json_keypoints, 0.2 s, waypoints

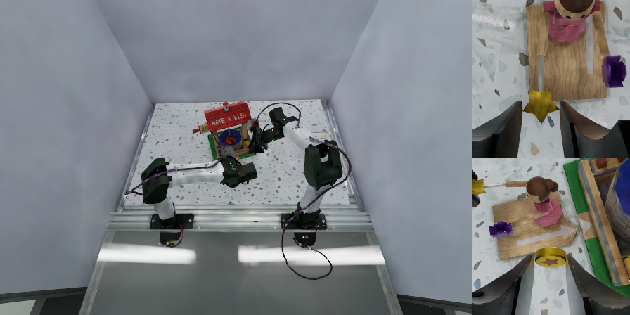R 303 -66 152, -10 89 -44, 99 6 -10, 25. L 191 29 99, 66 17 -73, 25 -97 0, 29. Camera -208 -47 932, 51 5 -86, 1 -100 -5
{"right": {"points": [314.6, -173.5, 204.3, 280.4, -67.6, 154.0, 325.5, -64.9, 149.5]}, "left": {"points": [111.8, 8.5, 187.6, 196.8, 5.1, 99.5, 184.6, 52.0, 99.4]}}

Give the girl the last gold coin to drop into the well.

{"right": {"points": [281.7, -140.3, 177.6, 232.1, -32.4, 150.2, 272.8, -21.2, 153.3]}, "left": {"points": [108.5, 9.7, 162.2, 194.7, 13.1, 75.8, 182.9, 56.7, 77.6]}}
